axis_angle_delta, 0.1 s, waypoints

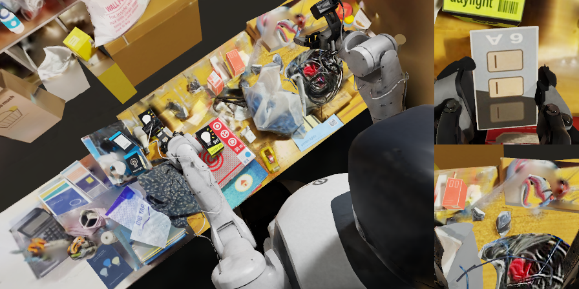R 564 -254 327, 81 11 -57, 14 -99 2, 120. L 485 311 45, 47 19 -86, 38 -93 0, 52. Camera 175 226 1129, 20 -7 -98, -39 -92 -1

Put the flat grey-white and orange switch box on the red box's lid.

left position: -0.9 -0.7 7.5; rotation: 0.05 -0.14 -0.99 5.0; gripper: 3.0
